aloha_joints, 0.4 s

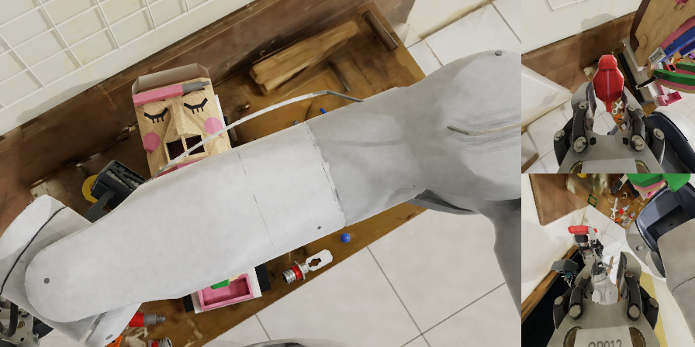R joints 1 -96 -9 -91 166 34 -71, 286 162 371, 9 17 -98, -71 -68 -18, 35. L joints 54 -19 13 -113 11 25 28, 346 256 225, 80 -32 -51, -30 -95 12, 45. Camera 175 1 1114, 25 -6 -97, -25 -97 0
[0.945, -0.333, 0.219, -1.977, 0.192, 0.440, 0.481, 0.36, 0.026, -1.672, -0.153, -1.585, 2.894, 0.596, -1.242, 0.28]

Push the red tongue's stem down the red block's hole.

[0.893, -0.238, 0.291, -2.075, 0.528, 0.427, 0.401, 0.24, 0.026, -1.672, -0.153, -1.585, 2.895, 0.596, -1.242, 0.29]
